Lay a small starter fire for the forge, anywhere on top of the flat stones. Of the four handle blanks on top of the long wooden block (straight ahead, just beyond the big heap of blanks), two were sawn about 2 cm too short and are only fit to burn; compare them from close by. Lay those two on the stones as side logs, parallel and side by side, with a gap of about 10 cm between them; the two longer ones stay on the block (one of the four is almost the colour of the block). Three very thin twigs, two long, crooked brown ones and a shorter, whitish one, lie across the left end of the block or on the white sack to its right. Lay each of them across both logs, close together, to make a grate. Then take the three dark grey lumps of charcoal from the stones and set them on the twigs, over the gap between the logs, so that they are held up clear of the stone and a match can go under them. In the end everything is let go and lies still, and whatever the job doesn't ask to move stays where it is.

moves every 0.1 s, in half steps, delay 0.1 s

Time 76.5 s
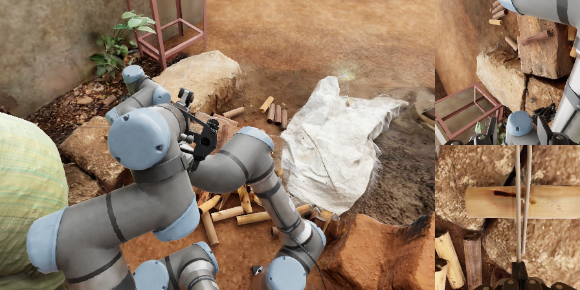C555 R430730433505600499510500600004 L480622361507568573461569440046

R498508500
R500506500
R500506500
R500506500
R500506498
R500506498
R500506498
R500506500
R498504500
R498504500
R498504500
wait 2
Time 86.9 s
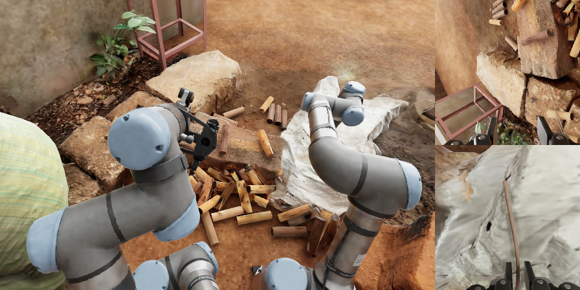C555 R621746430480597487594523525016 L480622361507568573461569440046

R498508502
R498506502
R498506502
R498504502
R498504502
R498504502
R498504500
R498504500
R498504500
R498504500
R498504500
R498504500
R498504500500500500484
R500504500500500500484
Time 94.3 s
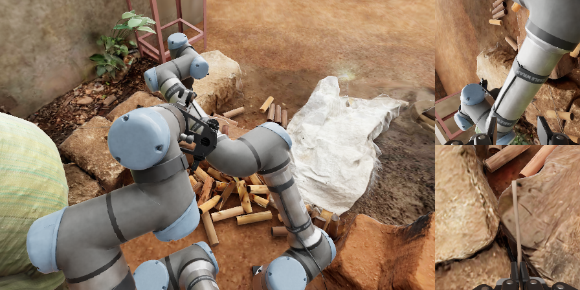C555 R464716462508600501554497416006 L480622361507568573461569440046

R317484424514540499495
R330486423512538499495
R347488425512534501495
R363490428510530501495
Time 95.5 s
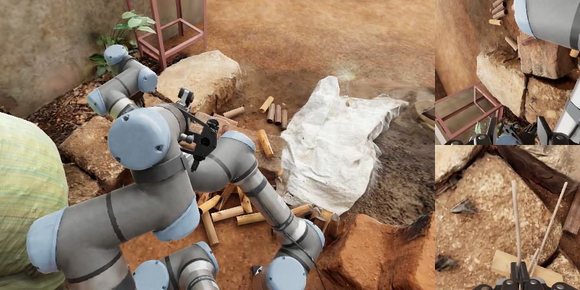C555 R422711442508599510525508403006 L480622361507568573461569440046

R496506496
R498506498
R498506500
R500506500
R500506500
R500506500
R500506500
R500506500
R500506500
R500506500
R500506500
R500506500
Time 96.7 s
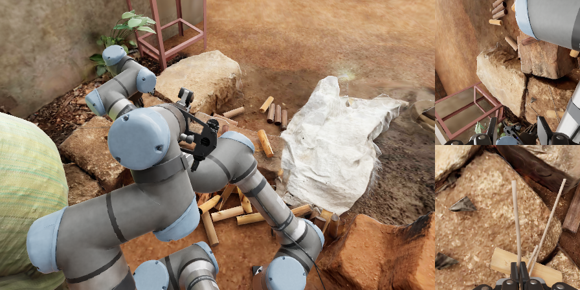C555 R422711442508599510525508403006 L480622361507568573461569440046

hold
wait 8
R500510500
R498522498502500498495
R498528498
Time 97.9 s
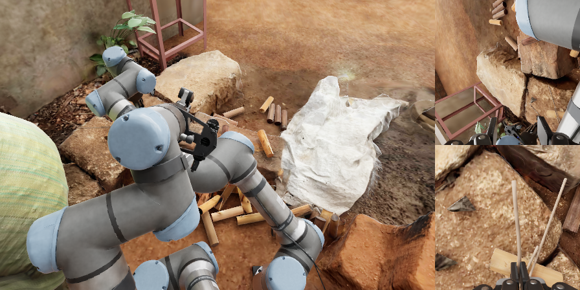C555 R422713442509599510525507403006 L480622361507568573461569440046

R498532498502498496495
R500536498
R500540498
R500542498502498496495
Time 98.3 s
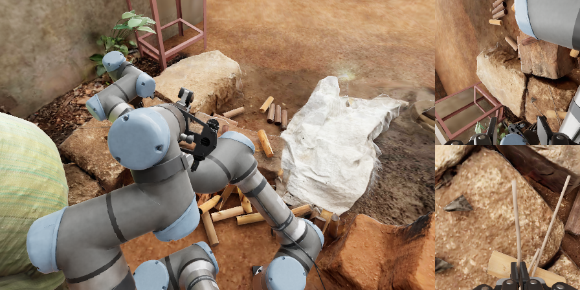C555 R421718442511599510525508404006 L480622361507568573461569440046

R500544498
R500536498
R500536498
R500534498
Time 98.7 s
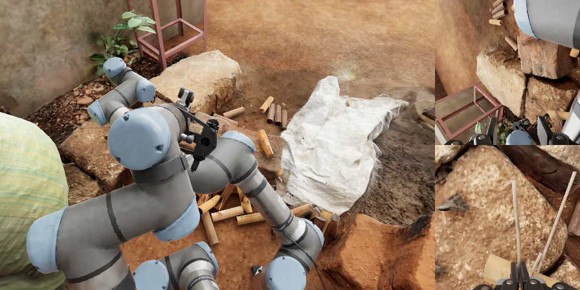C555 R421723442512599511526508404006 L480622361507568573461569440046

R500534500
R500534500
R500524500
R500520500
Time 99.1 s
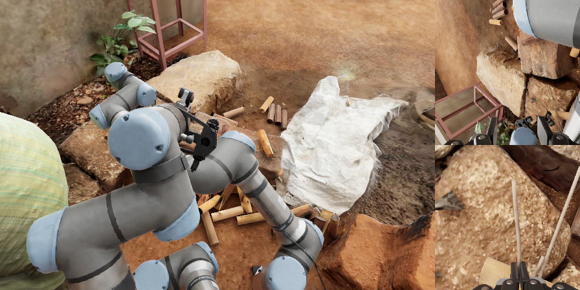C555 R421728442512599511526508404006 L480622361507568573461569440046

R500516500
R500510500
R500504500
R500500500502500500514
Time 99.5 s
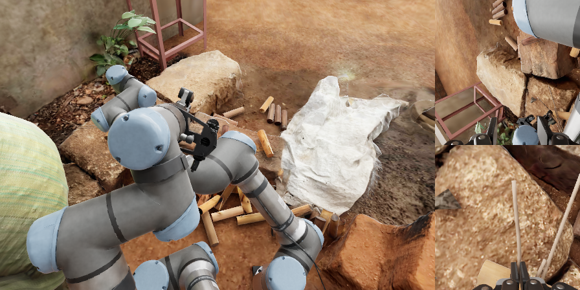C555 R421730442512599511526508404006 L480622361507568573461569440046

R500498500502500500505
R500498500502500500505
R500498500500500500505
hold
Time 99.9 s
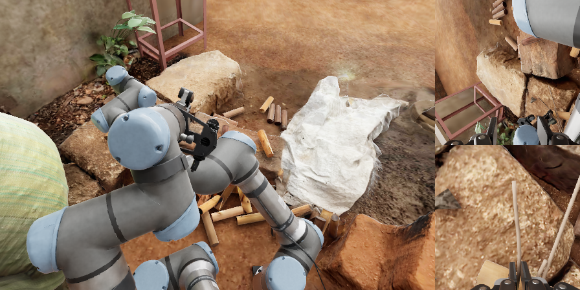C555 R421730442512599512526508404015 L480622361507568573461569440046

R500496500
R500496500
hold
hold
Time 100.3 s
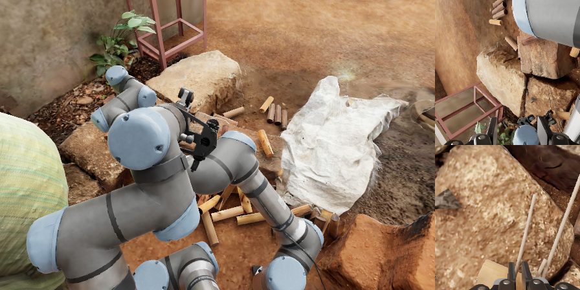C555 R421729442512599512526508404011 L480622361507568573461569440046

hold
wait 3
R502488500
R502476500
R500470500
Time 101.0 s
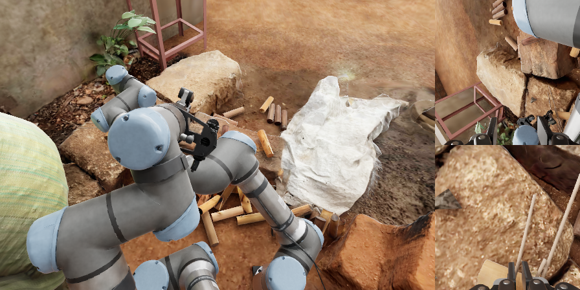C555 R421729442512599511526508404011 L480622361507568573461569440046

R500462500
R500458500
R500458500
R500466500
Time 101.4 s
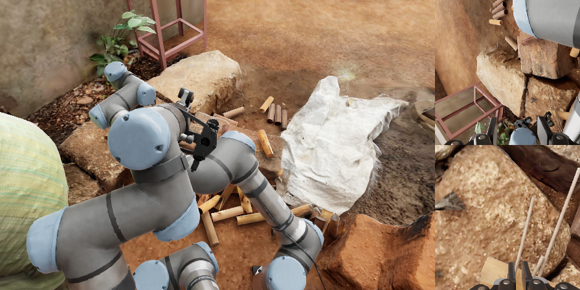C555 R421724442512599511526508404011 L480622361507568573461569440046

R500478500
R500486500
R500494500
hold
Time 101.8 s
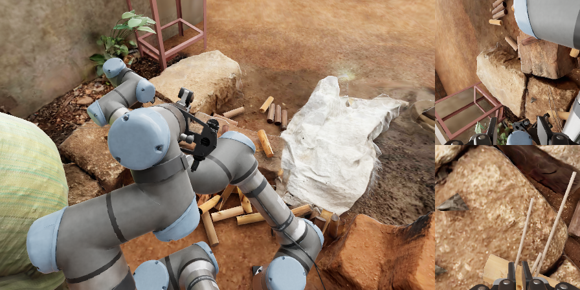C555 R421722442512599511526508404011 L480622361507568573461569440046

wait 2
R517494513502504502500
R571480550502512504500
R654460601507526507500
R756434650509540511500
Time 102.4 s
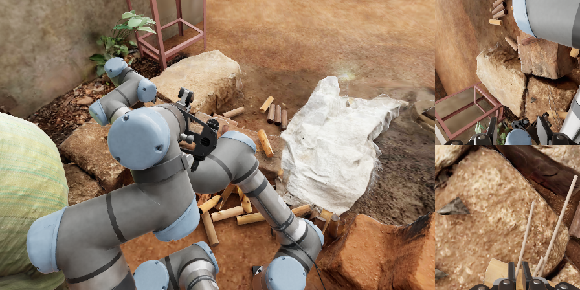C555 R426721445512599511523508403011 L480622361507568573461569440046

R728440630509536509500
R677454595507528507500
R740444607509536509500
R688456580509528507500
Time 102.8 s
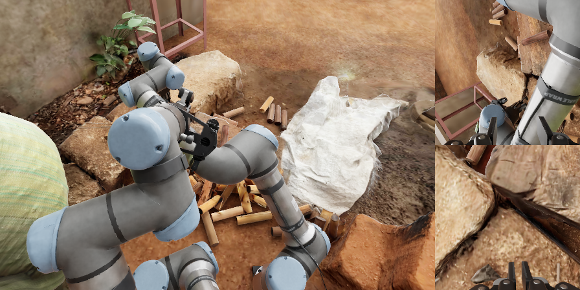C555 R453715460510599513509512401011 L480622361507568573461569440046

R796436602513542511500
R742446577511534509500
R840430580515548511500
R768444556511538507500
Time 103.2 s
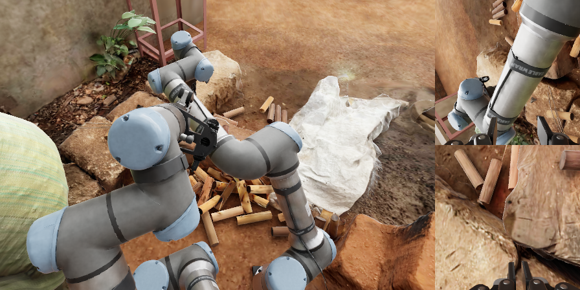C555 R484709472509598516493517402011 L480622361507568573461569440046

R702458538509528505500
R774448528513538507500
R712460517509530505500
R810444505515542507500
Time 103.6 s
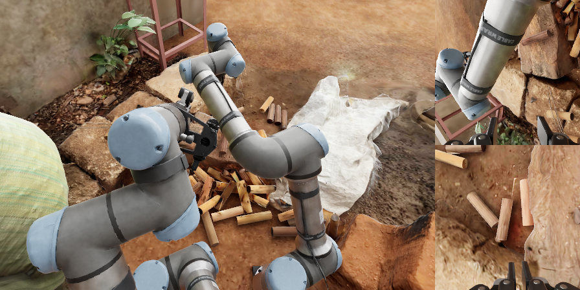C555 R515703477509598519477520405011 L480622361507568573461569440046

R745454498510534505500
R803448477514542505500
R729460476510532503500
R757456459512536503500
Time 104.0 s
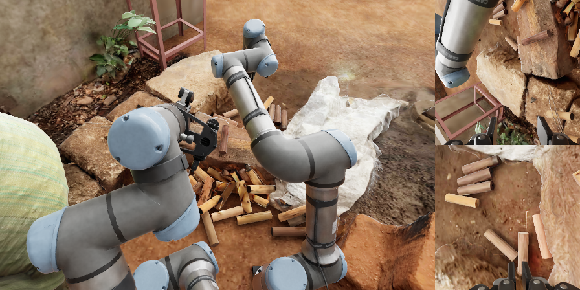C555 R548698477510597522462524411011 L480622361507568573461569440046

R748458448512536503500
R695466457510528503500
R655472460508524501500
R596482471506514501500
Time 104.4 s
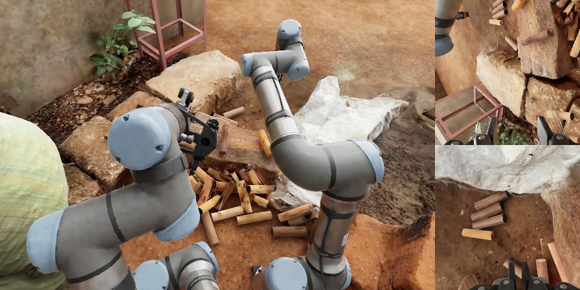C555 R575694472512596525450527418011 L480622361507568573461569440046

R557488483504508500500
R529492489
R514494495
R508494497
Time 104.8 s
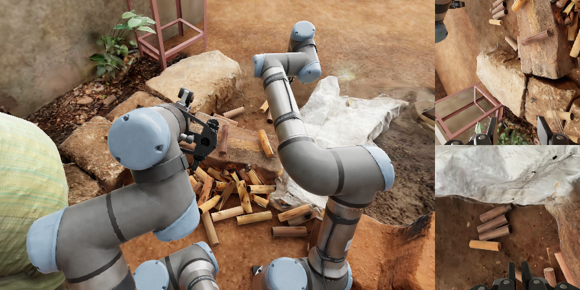C555 R581693470513596525448528420011 L480622361507568573461569440046

R504494498
R502494498
R502496498
R500496498
R500496498
R500496500
R500494500
R500496500
R500496500
R500496500
R500496500
R500496500 L496504504498498498500
R500496500 L487510517495494494500
L471520537491486489500
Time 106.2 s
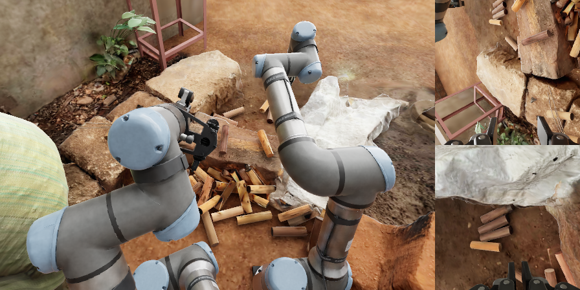C555 R582692470513596526448529420011 L479623361507568573462569439046

L451534559486476481500
L429550583480464474500
L409570603475452466500
L388590620470442460500
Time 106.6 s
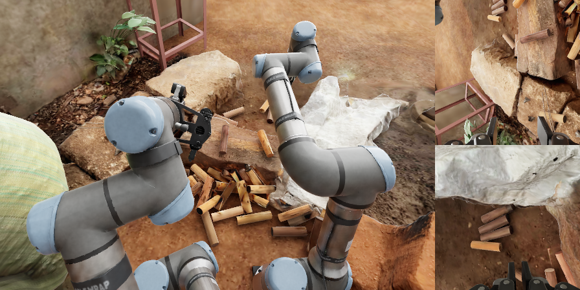C555 R582692469513596526448529420011 L472628370505573568478567430046

L371610634466432457500
L354630642464422453500
L342652643462414451500
L375622610471432462500
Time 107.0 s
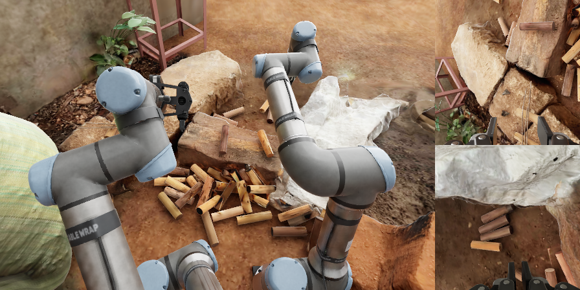C555 R582692469513596526448529420011 L456642387500582557513557419046

L369638606468428461500
L360654601466422461500
L344682602462412459500
L375648579469428469500
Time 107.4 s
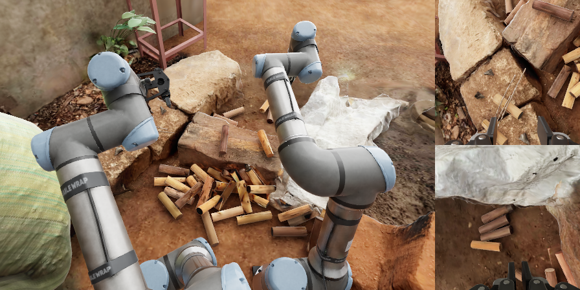C555 R582692470513596526448529420011 L442657398498588547543543421046

L368666574467422469500
L365680566467418471500
L355704561463410469500
L386664546472428476500
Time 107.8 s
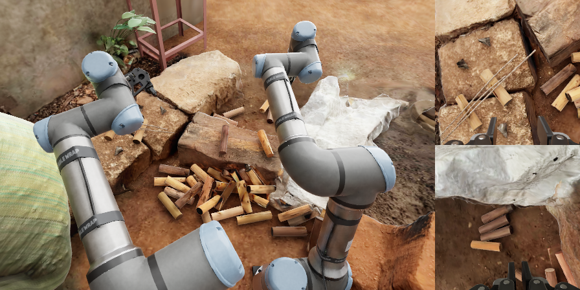C555 R582692470513596526448529420011 L425678407497594533572525435046

L385674536470424479500
L388680528470424481500
L385692520468420483500
L389698512466418483500
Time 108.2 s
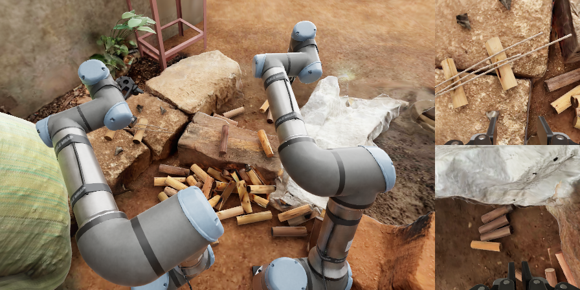C555 R582692470513596526448529420011 L411699412497598520591511460046

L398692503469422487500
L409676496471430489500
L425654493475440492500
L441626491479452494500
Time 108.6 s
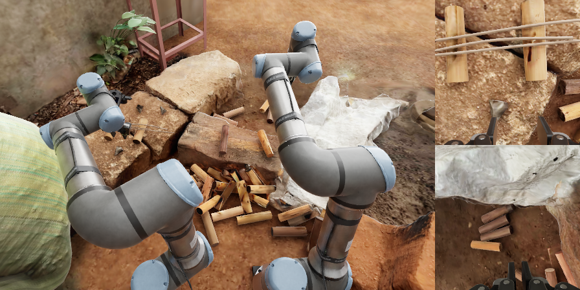C555 R582692470513596526448529420011 L399721413499600506599502489046

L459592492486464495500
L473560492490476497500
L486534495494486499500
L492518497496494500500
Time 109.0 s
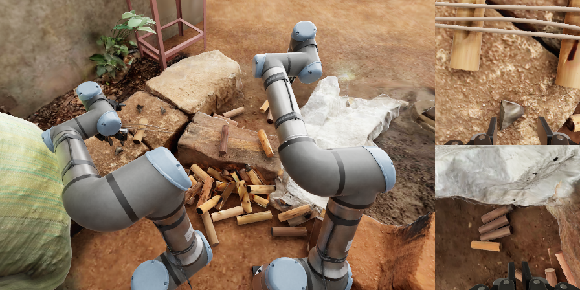C555 R582692470513596526448529420011 L394732412500600500600500504046

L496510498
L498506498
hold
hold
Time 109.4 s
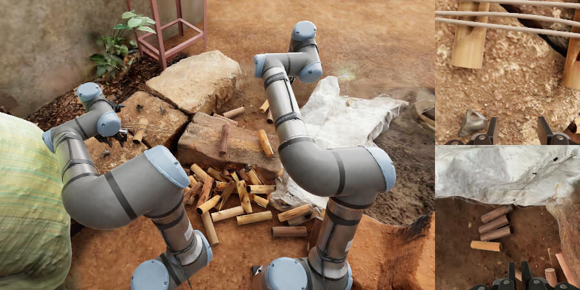C555 R582692470513596526448529420011 L394732412500600500600500504046

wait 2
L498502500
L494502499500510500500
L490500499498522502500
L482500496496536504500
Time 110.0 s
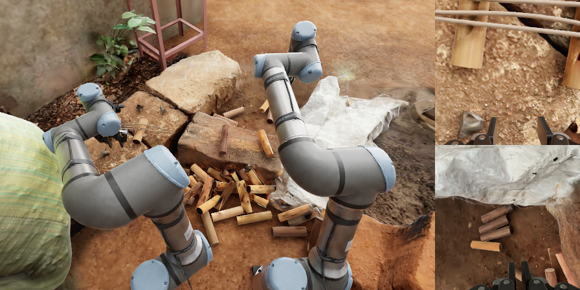C555 R582692470513596526448529420011 L394733412500600499600500502046

L473500494495552507500
L465498495491564509500
L459496494489574511500
L455496492487582511500
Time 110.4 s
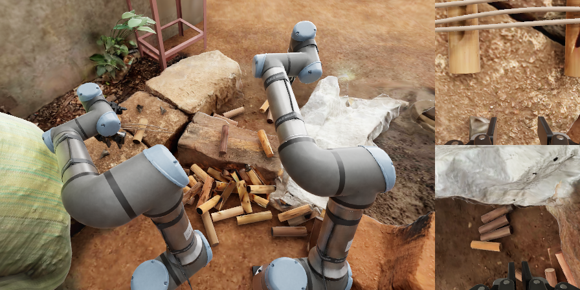C555 R582692470513596526448529420011 L391733411496600497598503480046

L453496492485588511500
L453494492483590512500
L453494492483590510500
L455494492481586508500
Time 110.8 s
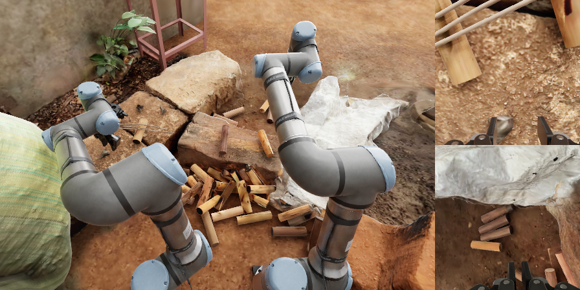C555 R582692470513596526448529420011 L384733409489599493582505442046

L457494494483580508500
L463494495482570506500
L470494497486558505500
L478494498488542503500
